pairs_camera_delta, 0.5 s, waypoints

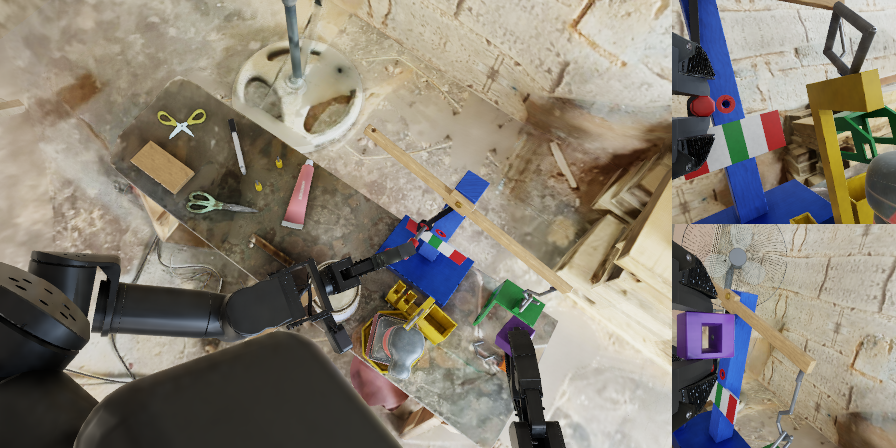R 261 169 641, 3 -85 53, 23 52 82, 40. L 132 51 838, 91 -33 26, -20 20 96, 18. Camera 995, 0 -36 -93

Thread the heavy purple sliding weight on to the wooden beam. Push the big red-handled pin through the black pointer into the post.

R: position x=+0 y=+0 z=+0 grip=-40 | L: position x=+8 y=+7 z=-1 rotation rx=+0.0 ry=-0.1 rz=+0.2 grip=-18
